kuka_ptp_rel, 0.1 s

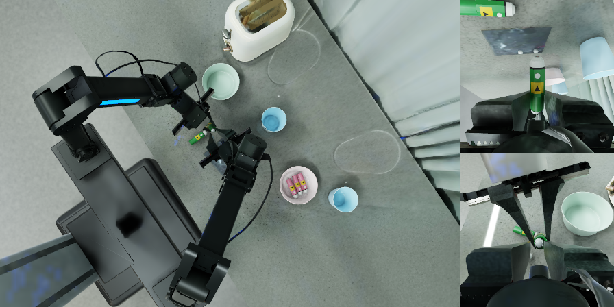R joints 30 115 73 -18 -40 130, 336 72 149, -1 75 -66, 100 0 -2, 16. L joints -4 105 45 1 52 64, 339 95 127, 24 -80 -55, 97 20 14, 17. Camera 304 -56 1131, 4 5 -100, 82 -58 0

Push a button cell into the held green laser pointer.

R: PTP_REL {A1 0.14, A2 -0.06, A3 0.13, A4 -0.35, A5 0.46, A6 -0.14}
R: GRIP(15.0)
L: PTP_REL {A1 -0.01, A2 -0.02, A3 -0.01, A4 -0.01, A5 -0.05, A6 0.00}
L: GRIP(0.0)
